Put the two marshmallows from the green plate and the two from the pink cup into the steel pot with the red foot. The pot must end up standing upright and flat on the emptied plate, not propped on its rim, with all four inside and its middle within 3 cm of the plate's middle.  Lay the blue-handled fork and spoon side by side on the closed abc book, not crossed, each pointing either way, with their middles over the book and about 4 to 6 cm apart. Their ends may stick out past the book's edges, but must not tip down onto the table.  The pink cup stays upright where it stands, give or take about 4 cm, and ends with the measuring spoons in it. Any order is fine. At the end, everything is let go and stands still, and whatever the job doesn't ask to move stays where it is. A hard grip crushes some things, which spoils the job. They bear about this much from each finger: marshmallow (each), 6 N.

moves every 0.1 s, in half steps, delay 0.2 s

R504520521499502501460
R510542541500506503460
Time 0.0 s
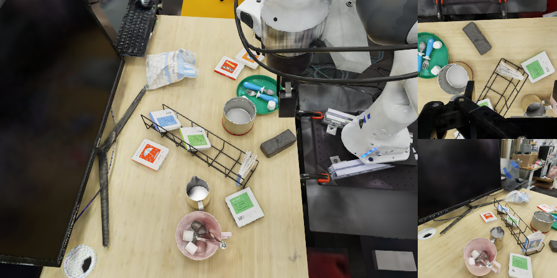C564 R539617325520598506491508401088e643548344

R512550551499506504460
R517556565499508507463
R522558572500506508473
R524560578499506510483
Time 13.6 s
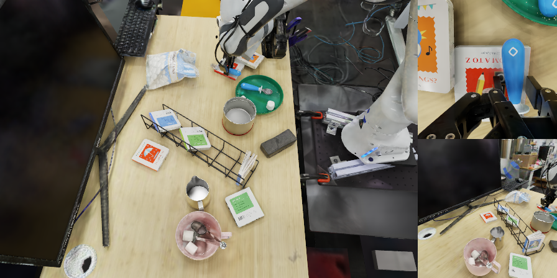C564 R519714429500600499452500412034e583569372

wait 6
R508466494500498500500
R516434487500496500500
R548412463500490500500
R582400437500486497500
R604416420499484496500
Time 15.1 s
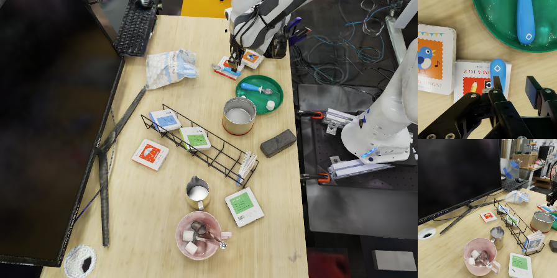C564 R527701421498600499458498409034e596558366

R549488467504492499500
R542496474504494499500
R540502477504494499500
R535502481503496497500
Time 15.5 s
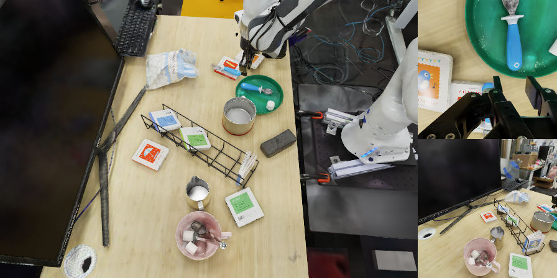C564 R535699415499600498461498408034e604554363

R532500481503494497500
R530498484504494499500
R524500487504494499500
R521504490503494500500
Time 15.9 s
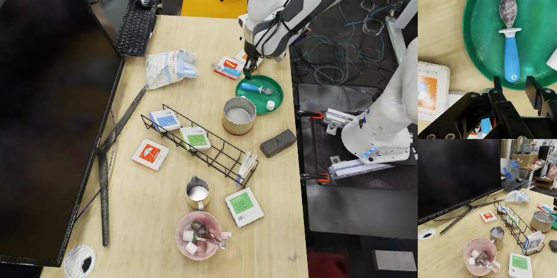C564 R538700413500600498462498408034e605554362

R518502493
R514498494
R513496496
R510496496
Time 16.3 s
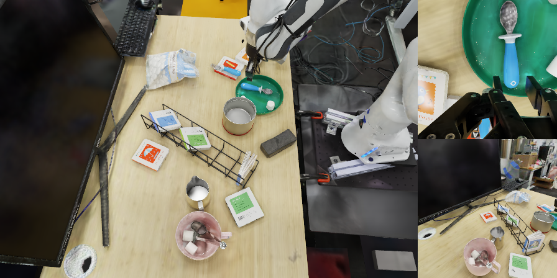C564 R540701412500600499463499407034e605554362

R510496496
R511496494
R510494496
R508494497
R506494500
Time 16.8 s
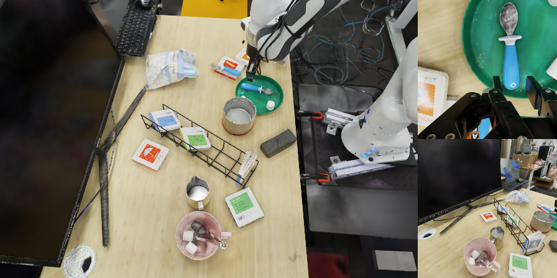C564 R540702411500600499463499407034e605554362

R504496501
hold
hold
hold
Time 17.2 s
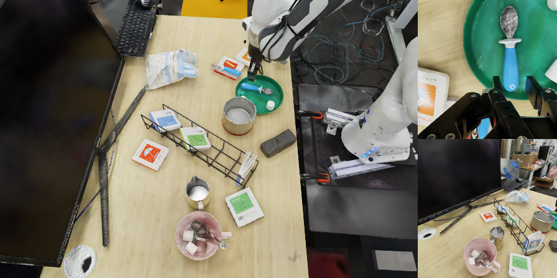C564 R541701411500600499464499407034e607553361

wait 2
R489526497501492499500
R479550493501482499500
R480566494501482499500
R484576496499488499500
R487572499499494499500
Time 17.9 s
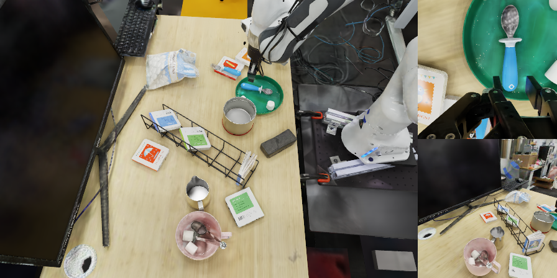C564 R541702411499600500468500405034e605554362

R489564503
R486552506
R484542507
R484536507
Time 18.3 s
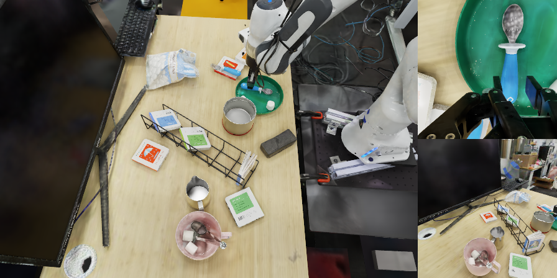C564 R541710409501600502472502404034e599557363

R486532509
R486526509
R486522506
R486518506
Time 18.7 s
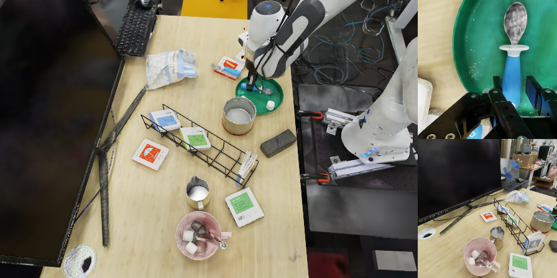C564 R541714409501600502473502404034e596558364

R486516506
R487516504496502501467
R487516504496502501467
R489516506496500501470
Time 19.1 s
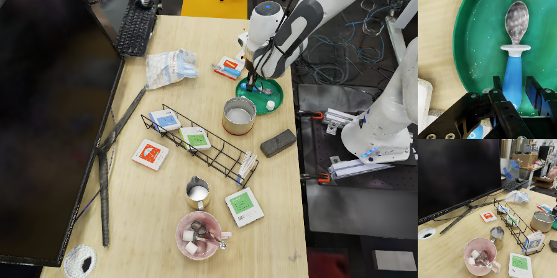C564 R540714410501600502473502404032e595559364

R493514504497500500479
R496514501499500499479
R500514500499500499479
R503488497
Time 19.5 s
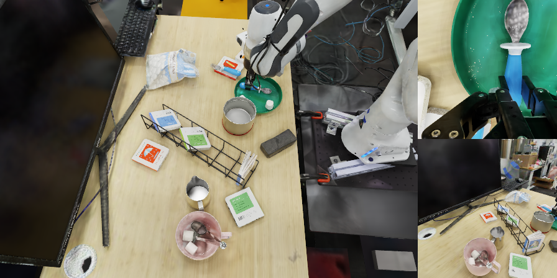C564 R539715410499600500472500404021e594559365

R504464496
R504426496
R506388494
R508396494
R511418489
R517448486
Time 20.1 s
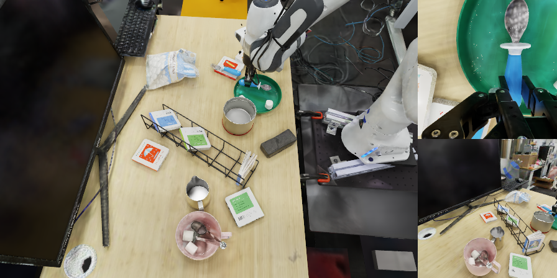C564 R538709412499600500474500403021e597558364

R523474483
R523484483500504494490
R517486486
R510486490
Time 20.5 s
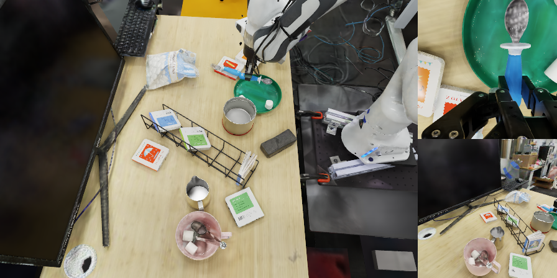C564 R538702411499600499474499403021e604554362

R504488496
R503492500
hold
hold
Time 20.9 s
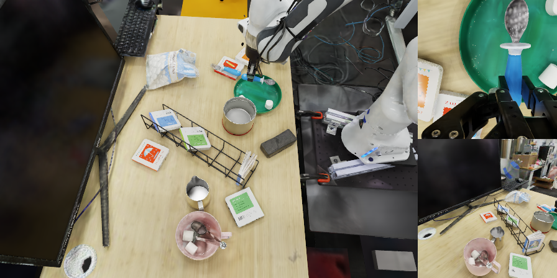C564 R539701410500600499472500404021e606553361

R497504503
R497504503
R497504503
R497504503
R497504503
R497504503
R497504503
R497504503
R485490524500504500490
R470476547500508500490
R472476545500508500490
R462486561500510500490
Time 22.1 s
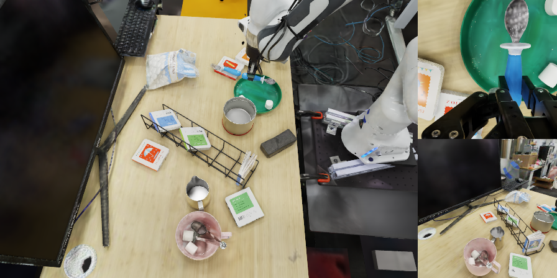C564 R539699410500600499472499404021e607553361

R458500571500512500490
R451510581499514499490
R445522586499514499490
R440530587499516499490
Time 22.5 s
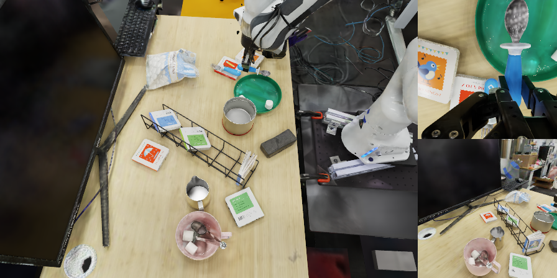C564 R534696418499600500468500405021e604554363

R437534584497516500490
R437542581497516500490
R440546578496514501490
R444546571496514501490
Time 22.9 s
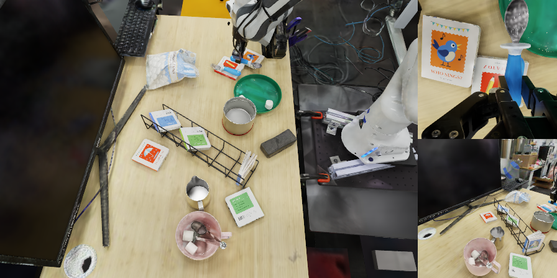C564 R528698431500600501462501408021e596559368

R452540554496510501490
R458540540496508501490
R463540526494508503490
R468538519494508503490
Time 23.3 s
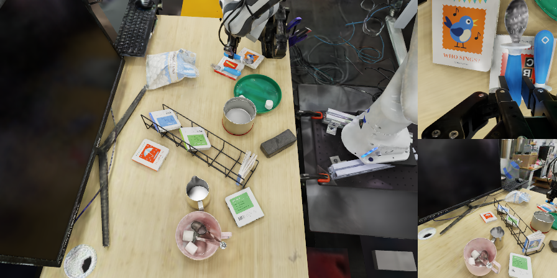C564 R523703441501600502457502410021e587566372

R472536514496508504490
R477528509496506504490
R479524504494506506490
R482524501494506506490
